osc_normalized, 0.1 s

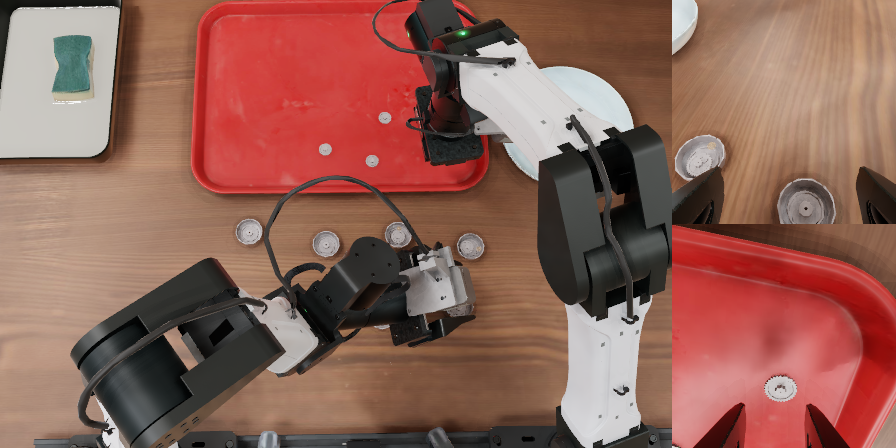R 396 -113 35, 1 0 -100, -99 -16 -2, 29. L 195 -122 54, 17 -88 -45, -98 -18 -2, 65. Camera 17 29 913, 30 0 -95, -2 -100 0

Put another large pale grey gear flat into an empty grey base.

[0.000, 0.000, 0.000, 0.000, 0.000, 0.000, 0.38, 0.001, 0.001, 0.003, 0.000, 0.000, 0.000, -0.36]
